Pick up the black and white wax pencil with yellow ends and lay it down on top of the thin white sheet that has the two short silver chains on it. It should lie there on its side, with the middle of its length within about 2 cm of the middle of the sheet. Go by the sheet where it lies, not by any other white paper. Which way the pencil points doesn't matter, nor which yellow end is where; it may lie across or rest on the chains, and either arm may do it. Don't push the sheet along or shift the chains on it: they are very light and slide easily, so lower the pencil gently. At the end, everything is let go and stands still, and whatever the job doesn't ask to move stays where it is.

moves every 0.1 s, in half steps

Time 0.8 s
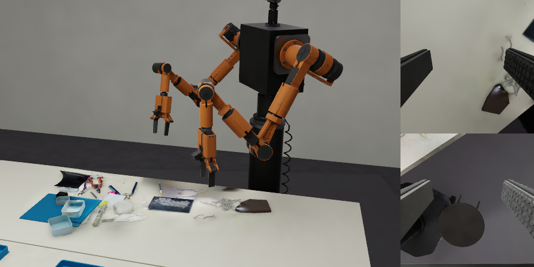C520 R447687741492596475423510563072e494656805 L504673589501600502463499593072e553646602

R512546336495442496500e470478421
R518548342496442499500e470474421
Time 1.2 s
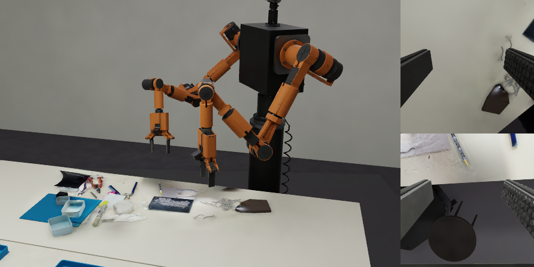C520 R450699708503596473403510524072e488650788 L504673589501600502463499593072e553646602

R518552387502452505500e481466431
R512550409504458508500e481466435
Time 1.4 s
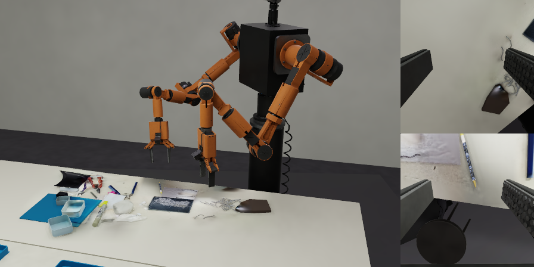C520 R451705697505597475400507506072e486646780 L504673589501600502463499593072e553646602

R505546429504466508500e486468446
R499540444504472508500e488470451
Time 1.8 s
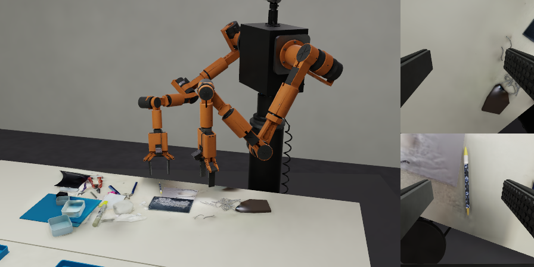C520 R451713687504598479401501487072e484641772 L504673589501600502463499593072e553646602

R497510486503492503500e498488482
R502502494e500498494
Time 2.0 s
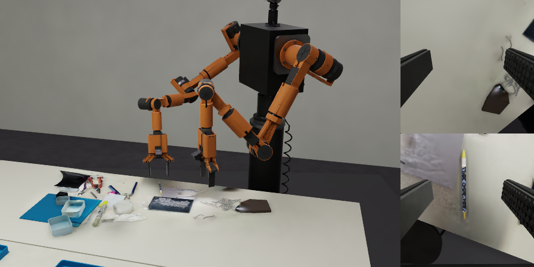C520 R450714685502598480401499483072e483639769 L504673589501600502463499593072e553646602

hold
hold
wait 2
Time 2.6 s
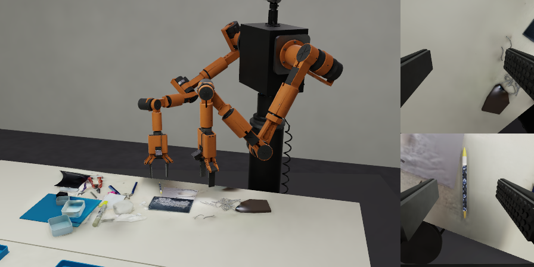C520 R450715686502599483401499483053e483638768 L504673589501600502463499593072e553646602

R500514517515500501462
R501514515514500503481
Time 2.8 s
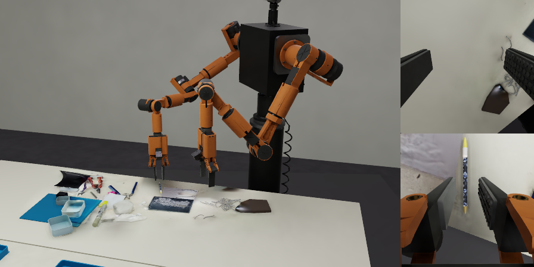C520 R450717688502599489401500483023e483637766 L504673589501600502463499593072e553646602

R501516513514500503500
R502516511512500502500
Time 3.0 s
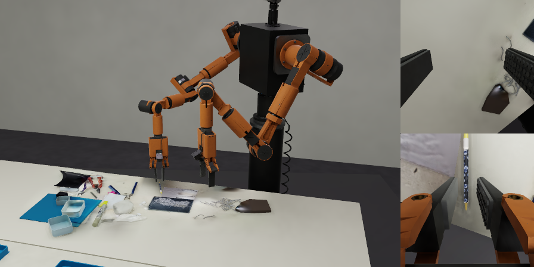C520 R450719689500600494401499483022e484636763 L504673589501600502463499593072e553646602

R500518511510500502500
R501520509508500501500
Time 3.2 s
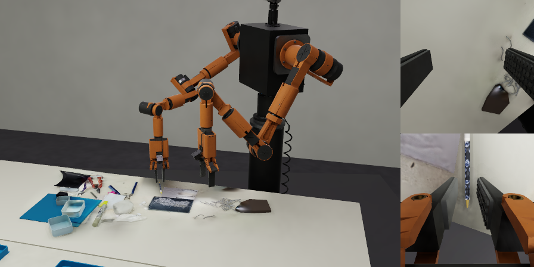C520 R450720690500600497401500483022e484635762 L504673589501600502463499593072e553646602

R502520507
R500520504
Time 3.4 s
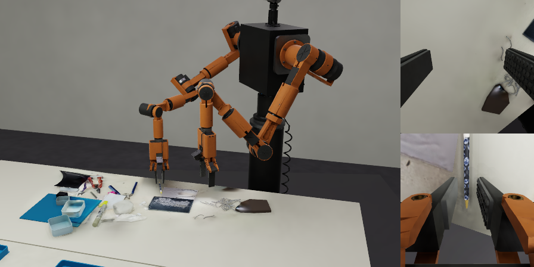C520 R450722691500600499401499483022e485635761 L504673589501600502463499593072e553646602

R499510502e513502488
R502510501e515504488
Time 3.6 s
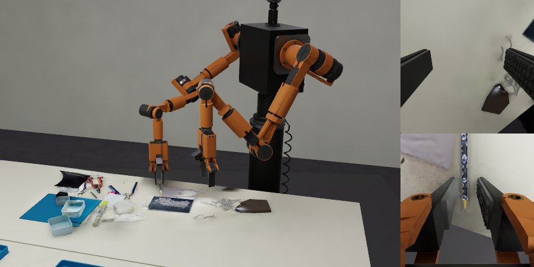C520 R449724691499600499401499483022e486636760 L504673589501600502463499593072e553646602

R502516501
R502510501
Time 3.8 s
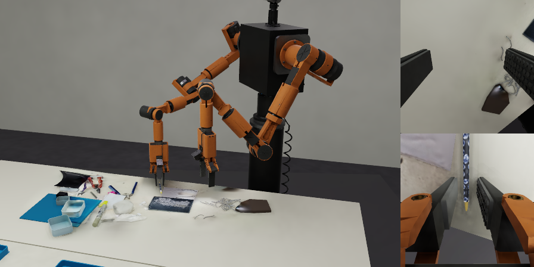C520 R450725692499600499401499483022e487636760 L504673589501600502463499593072e553646602

R502506501
R500510500
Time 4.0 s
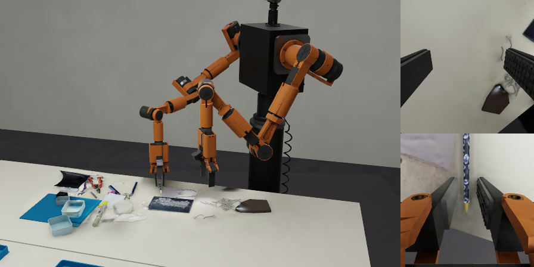C520 R450726692499600499401499483022e487636760 L504673589501600502463499593072e553646602

R500506500503500499484
R502502501503500499484
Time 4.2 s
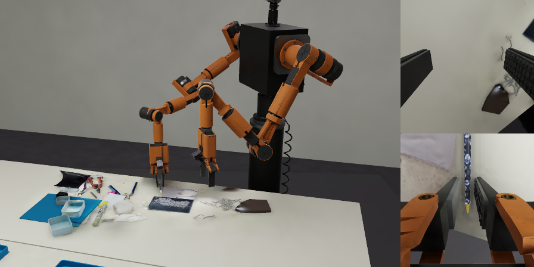C520 R450727691500600500401500483009e487636759 L504673589501600502463499593072e553646602

R501500498500500500491
R500500500500500500505
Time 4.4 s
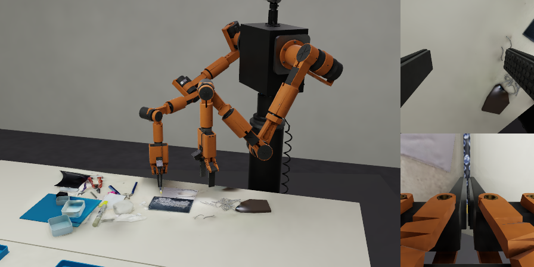C520 R450726691500600500401500483001e487635758 L504673589501600502463499593072e553646602

R500500500500500500505
hold
R502490501
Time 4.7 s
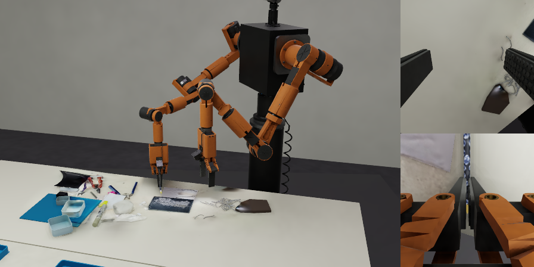C520 R450726691500600500401500483002e487636759 L504673589501600502463499593072e553646602

R502480501
R500478500
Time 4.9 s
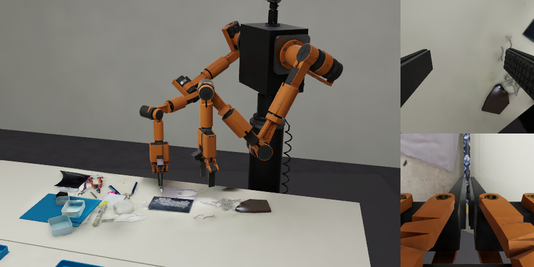C520 R450725691500600500402500483002e487636759 L504673589501600502463499593072e553646602

R498478499
R500478500
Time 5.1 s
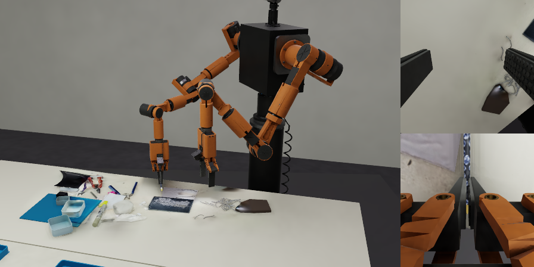C520 R451723691500600500402500483002e487635759 L504673589501600502463499593072e553646602

R500476500
R500488500
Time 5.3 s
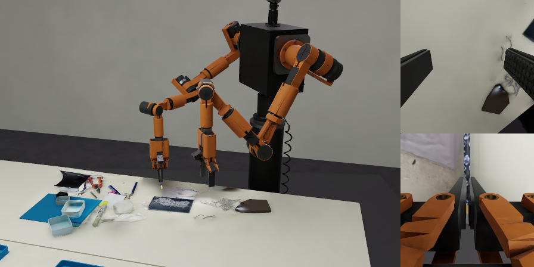C520 R451720691500600500402500483002e486635759 L504673589501600502463499593072e553646602

hold
hold
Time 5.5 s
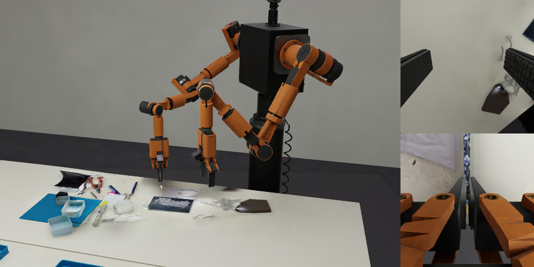C520 R450719691500600500402500483002e486635759 L504673589501600502463499593072e553646602

hold
hold
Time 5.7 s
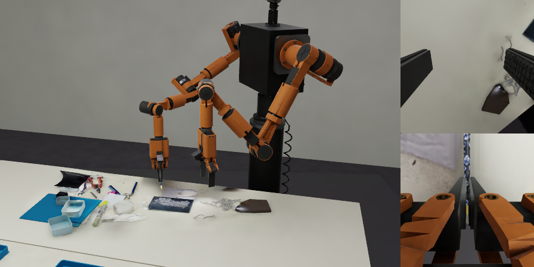C520 R450719691500600500402500483002e486635759 L504673589501600502463499593072e553646602

R500500500500500500505
hold
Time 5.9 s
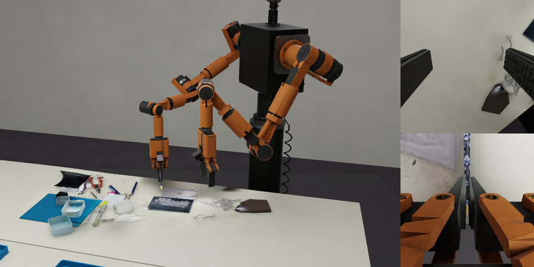C520 R450719691500600500402500483002e486635759 L504673589501600502463499593072e553646602

hold
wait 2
R507498494500490500500
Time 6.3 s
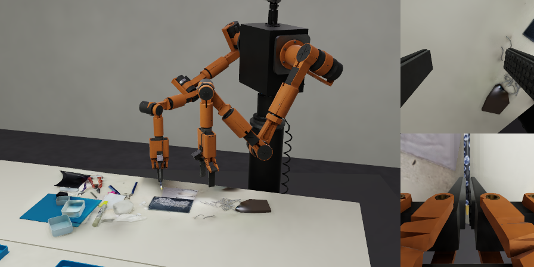C520 R450719691500600500402500481003e486635759 L504673589501600502463499593072e553646602

R514498486500480500500
R517498483500474500500
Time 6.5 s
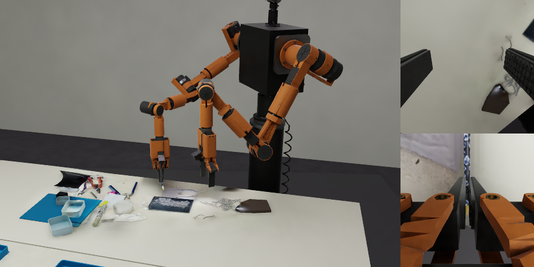C520 R451719690500600500403500476003e486635759 L504673589501600502463499593072e553646602

R517498483500470500500
R516498485500468500500
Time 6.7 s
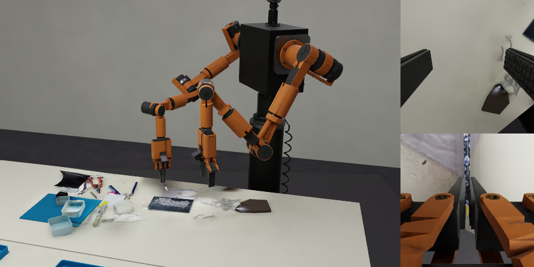C520 R453719688500600500407500464003e487634758 L504673589501600502463499593072e553646602

R514498484500466500500
R514498486500466500500
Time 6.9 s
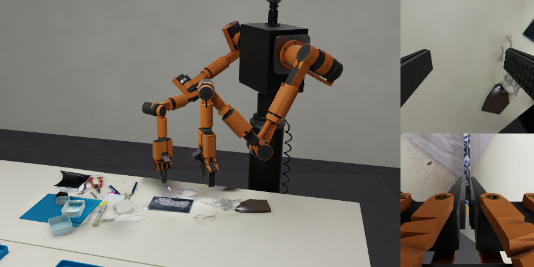C520 R455719686500600500414500449004e487634756 L504673589501600502463499593072e553646602

R514498486500466500500
R514500486500464500500
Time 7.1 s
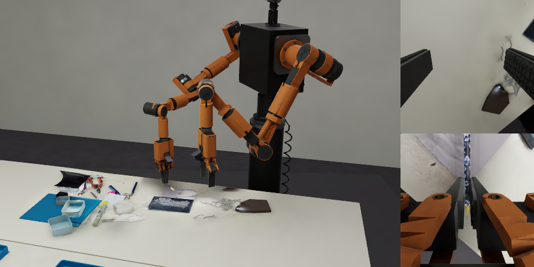C520 R457719685500600501422500438005e487633755 L504673589501600502463499593072e553646602

R514500486497466501500
R514500486497466501500e512504492
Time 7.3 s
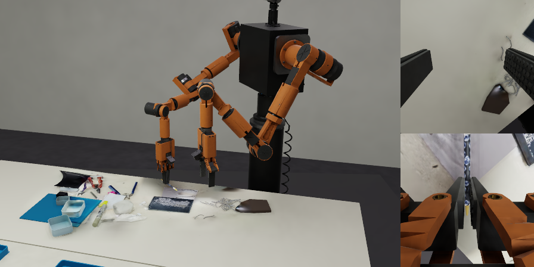C520 R458719683499600500431499428005e488633755 L504673589501600502463499593072e553646602

R513500488500466500500e514498486
R513500488502466501500
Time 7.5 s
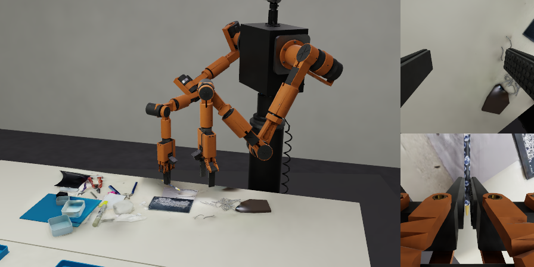C520 R460719682499600500442500419005e489633754 L504673589501600502463499593072e553646602

R514500486500466500500
R514500486500466500500
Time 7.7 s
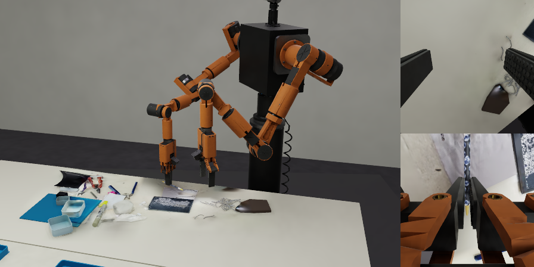C520 R461719681500600500450500413005e490633753 L504673589501600502463499593072e553646602

R514500486500466500500
R514502484500466500500
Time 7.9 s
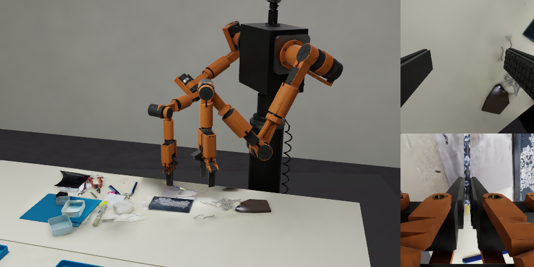C520 R463719679500600500466500406005e490632751 L504673589501600502463499593072e553646602

R514504484500466500500
R517504483500468500500
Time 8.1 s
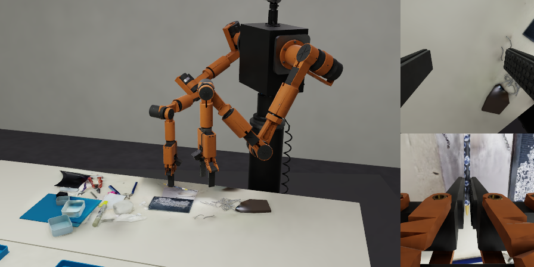C520 R464720677500600500478500402005e491631749 L504673589501600502463499593072e553646602

R517506483500470500500
R514510484500476500500
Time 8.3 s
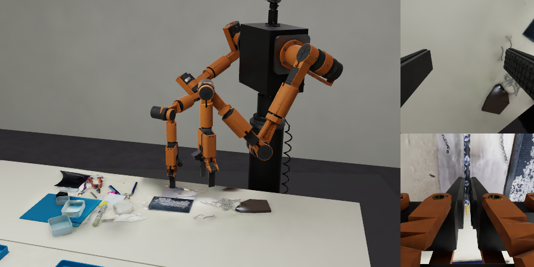C520 R466720676500600500487500401005e492631748 L504673589501600502463499593072e553646602

R514512486500482500500
R510514489500492500500
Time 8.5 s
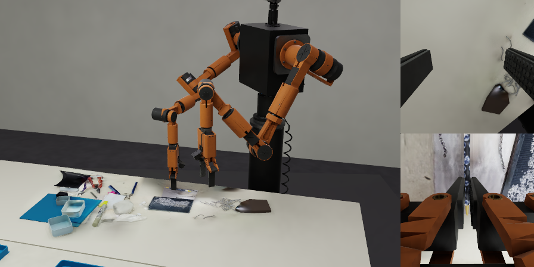C520 R467722674500600500495500400005e494630746 L504673589501600502463499593072e553646602

R507516492
R506514496e517506494
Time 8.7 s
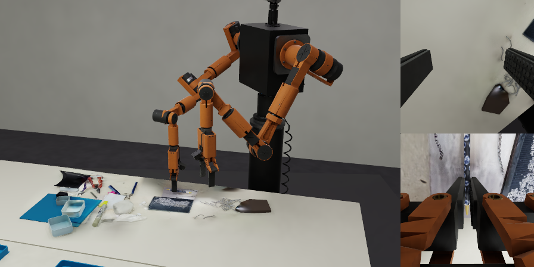C520 R468723674500600500495500400005e495630745 L504673589501600502463499593072e553646602

R503512497e515506495
R503510499
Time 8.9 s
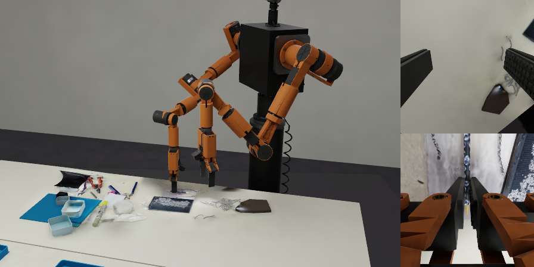C520 R468724673499600500495500400005e496630744 L504673589501600502463499593072e553646602

R502506501
R500502500500498500513
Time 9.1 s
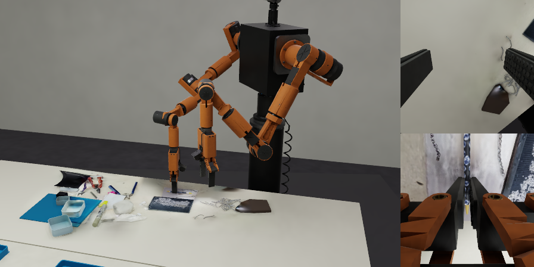C520 R468725673500600500495500400006e496630744 L504673589501600502463499593072e553646602

R500502500500498500513
R500500500500500500510
